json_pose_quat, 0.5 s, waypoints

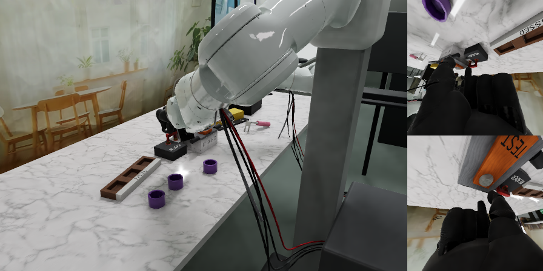R 494 15 110, 7 59 -80, -100 10 -1, 22, tips 5 -121 198, 4 -155 197, -9 -122 125, 3 -126 100, 12 -121 79. L 379 175 127, -3 -64 -76, 100 -5 0, 35, tips -25 117 220, -20 160 201, -22 125 120, -8 126 111, 4 126 102. Camera -162 904 496, 50 -77 -39, -84 -54 -1
{"right": {"position": [0.494, 0.015, 0.110], "rotation": [0.236, -0.639, 0.702, 0.207], "gripper": 0.022, "thumb": [0.005, -0.121, 0.198], "index": [0.004, -0.155, 0.197], "middle": [-0.009, -0.122, 0.125], "ring": [0.003, -0.126, 0.100], "little": [0.012, -0.121, 0.079]}, "left": {"position": [0.379, 0.175, 0.127], "rotation": [0.237, 0.679, 0.649, -0.249], "gripper": 0.035, "thumb": [-0.025, 0.117, 0.220], "index": [-0.020, 0.160, 0.201], "middle": [-0.022, 0.125, 0.120], "ring": [-0.008, 0.126, 0.111], "little": [0.004, 0.126, 0.102]}}

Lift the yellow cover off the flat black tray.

{"right": {"position": [0.478, -0.185, 0.098], "rotation": [0.242, -0.591, 0.747, 0.186], "gripper": 0.029, "thumb": [0.005, -0.120, 0.199], "index": [0.003, -0.157, 0.198]}, "left": {"rotation": [0.237, 0.679, 0.648, -0.249]}}
